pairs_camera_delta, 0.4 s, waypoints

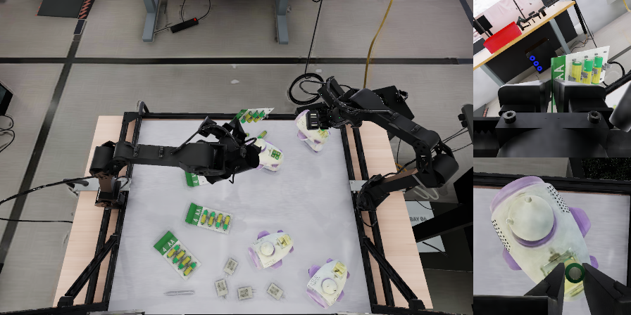R 319 -119 996, -2 8 100, 100 -6 2, 13. L -2 -110 828, 20 -78 59, 84 45 31, 1. Camera 1031, 1 -42 -91

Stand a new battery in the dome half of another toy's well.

R: position x=+0 y=+4 z=+6 rotation rx=+0.0 ry=-0.1 rz=+0.1 grip=-13 | L: rotation rx=+0.0 ry=+0.0 rz=-0.1 grip=-1
